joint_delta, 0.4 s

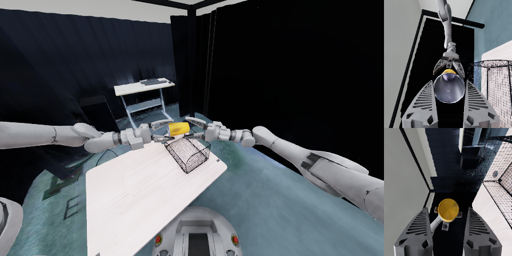R joints -10 -41 -52 -67 126 -60 29, 536 60 313, 17 98 8, -2 8 -100, 119. L joints -51 73 141 -87 31 -47 47, 511 139 318, 38 -92 -10, -19 3 -98, 99. Base. Camera 51 26 694, 79 0 -62, 0 -100 0

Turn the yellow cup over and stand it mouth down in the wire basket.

R502510498499505507489498 L500500500500500500500461 B500500500
